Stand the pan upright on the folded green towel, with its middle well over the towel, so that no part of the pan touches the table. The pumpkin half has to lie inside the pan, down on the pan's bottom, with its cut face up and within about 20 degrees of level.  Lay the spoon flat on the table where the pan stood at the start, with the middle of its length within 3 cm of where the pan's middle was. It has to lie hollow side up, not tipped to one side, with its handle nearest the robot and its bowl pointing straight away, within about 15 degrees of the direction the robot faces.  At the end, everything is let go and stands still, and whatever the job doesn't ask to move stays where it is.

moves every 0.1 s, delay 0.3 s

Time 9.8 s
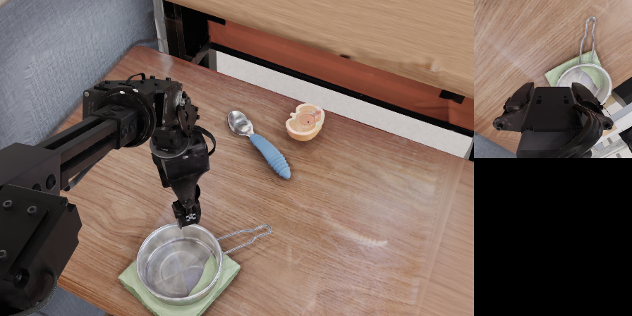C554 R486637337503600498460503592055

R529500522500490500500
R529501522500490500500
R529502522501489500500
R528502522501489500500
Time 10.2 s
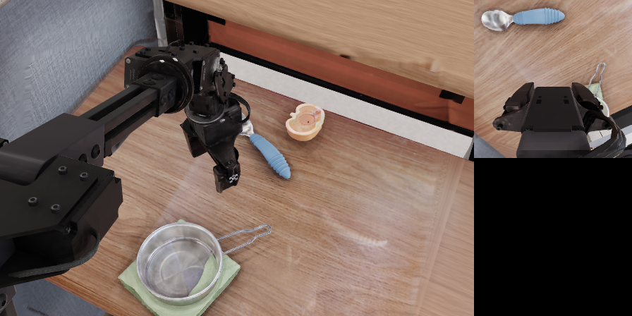C554 R496636347505600500445502583055

R528502521500490500500
R529501522500490500500
R528502521500490501500
R528503521501490501500
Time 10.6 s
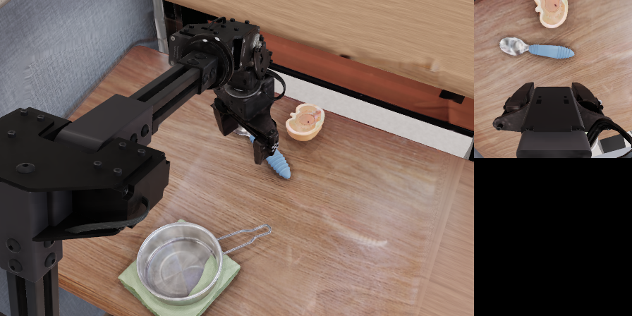C554 R506636357506600503430502572055

R528504521501490501500
R519503512500494501500
R516505509500496501500
R516504511500493501500
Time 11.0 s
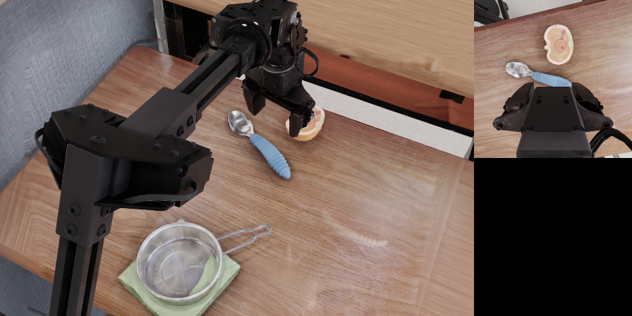C554 R516637367506600505419502558055

R516504512501494501500
R512504506500497501500
R508507503500497502500
R506508503501496502500
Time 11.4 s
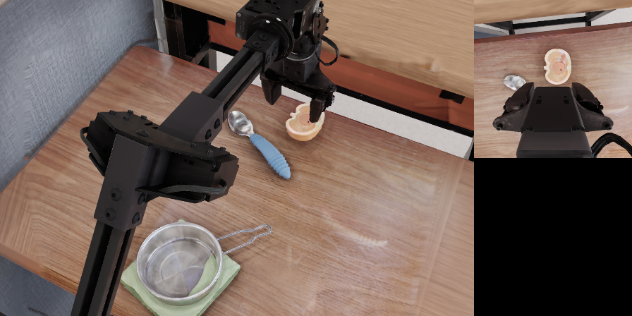C554 R521638372506600506414502551055

R506508502500497501500
R506507501500497501500
R505505501500497501500
R506505500500498501500
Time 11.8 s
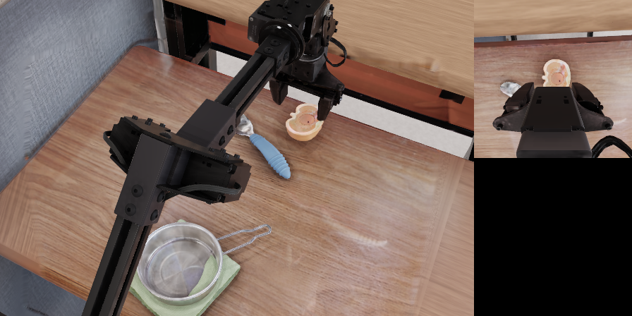C554 R523641374505600507412501547055

R505505500500497501500
R504504500
R504501499
R503499498
